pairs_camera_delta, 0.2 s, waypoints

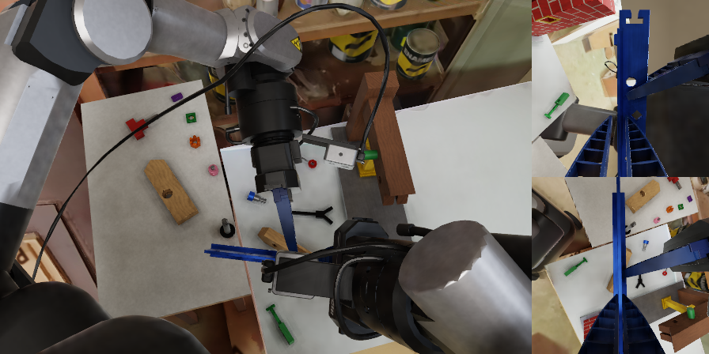R 74 113 562, -31 6 95, 10 -99 10, 4. L 34 96 590, 16 98 -14, -9 -13 -99, 16. Camera 775, 0 -41 -91

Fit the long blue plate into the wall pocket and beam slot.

R: position x=+7 y=+0 z=-11 rotation rx=+2.8 ry=-1.6 rz=+3.1 grip=-4 | L: position x=-1 y=-8 z=+1 grip=+1
